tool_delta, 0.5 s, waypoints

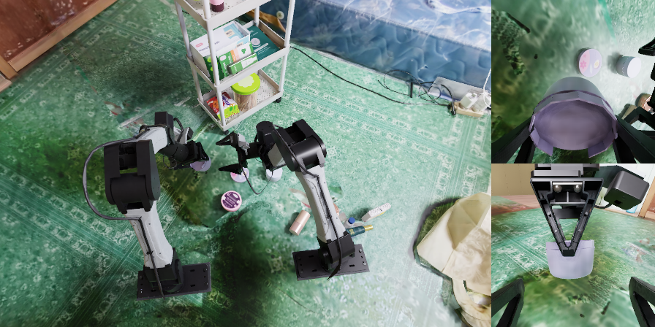R -109 883 505, -99 10 -13, -14 -11 98, 98. L -192 884 486, 44 88 16, 88 -46 10, 70. Camera 1070, -2 88 47, 100 2 0

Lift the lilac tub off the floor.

R499497500501500501500 L501506497497501502459
